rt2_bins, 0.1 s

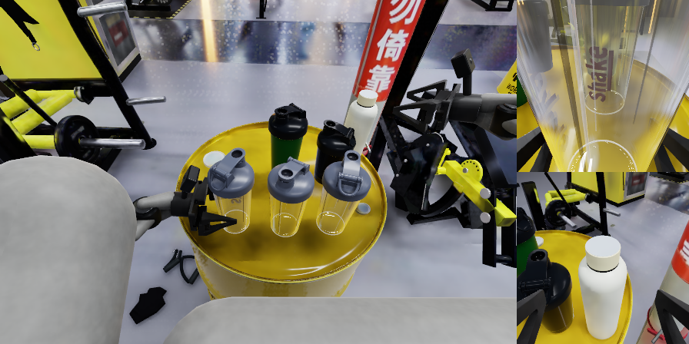R 594 -285 237, 62 74 -26, 76 -65 0, 89. L 420 115 65, 0 -100 -9, -100 0 1, 75. Base. Camera 63 59 545, 70 0 -71, 0 -100 1

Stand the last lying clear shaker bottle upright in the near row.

0 128 128 128 128 128 128 1 128 129 127 128 129 128 157 128 128 128
